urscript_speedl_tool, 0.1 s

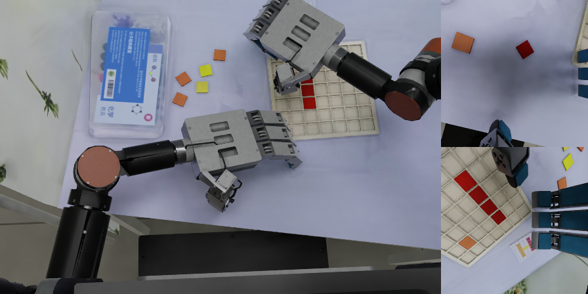R 116 844 430, 19 97 14, 30 8 -95, 18, tips -99 -68 134, -90 -97 126, -65 -114 123, -39 -129 119. L 31 873 187, -15 98 -13, 66 19 73, 142, tips -105 37 147, -155 202 129, -125 219 128, -94 234 127. Camera 907, 0 96 28, 100 0 0

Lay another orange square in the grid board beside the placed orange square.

speedl(in_tool([-0.193, -0.017, -0.072, 0.06, -0.11, -0.41]), a=5) # right
rq_move(218) # right
set_thumb([0.000, 0.000, 0.000]) # right
set_index([0.000, 0.000, 0.000]) # right
set_middle([0.000, 0.000, 0.000]) # right
set_ring([0.000, 0.000, 0.000]) # right
speedl(in_tool([0.000, 0.000, 0.000, 0.00, 0.00, 0.00]), a=5) # left
rq_move(6) # left
set_thumb([0.000, 0.000, 0.000]) # left
set_index([0.000, 0.000, 0.000]) # left
set_middle([0.000, 0.000, 0.000]) # left
set_ring([0.000, 0.000, 0.000]) # left
